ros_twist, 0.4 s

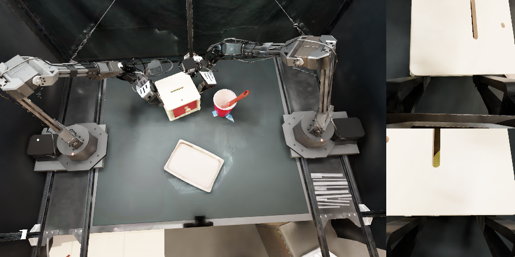R 238 -4 58, -20 51 -84, 93 36 -1, 67. L 182 144 61, -14 -60 -78, -87 -31 39, 67. Camera -305 9 926, 37 0 -93, -5 -100 -2

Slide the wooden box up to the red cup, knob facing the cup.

right_twist: {linear: {x: 0.055, y: -0.117, z: -0.002}, angular: {x: 0.00, y: 0.02, z: 0.00}}
right_gripper: {position: 0.067}
left_twist: {linear: {x: 0.055, y: -0.120, z: 0.006}, angular: {x: -0.01, y: 0.00, z: 0.00}}
left_gripper: {position: 0.067}
